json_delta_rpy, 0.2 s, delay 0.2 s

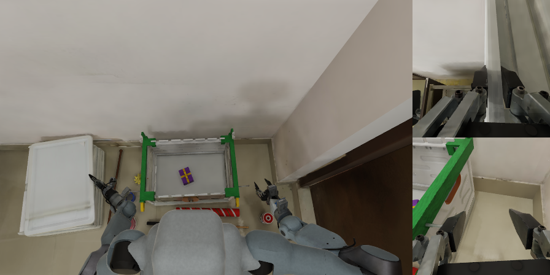R 310 -333 331, 78 26 -57, 31 -95 0, 60. L 356 621 233, 62 78 2, -1 4 -100, 15. Camera 65 -25 1568, 37 -1 -93, 0 -100 2

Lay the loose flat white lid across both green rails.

{"right": {"grip": 0.60}, "left": {"position": {"x": -9.2, "y": -1.4, "z": 26.9}, "rotation": {"roll": -0.2, "pitch": 0.4, "yaw": -0.1}, "grip": 0.00}}
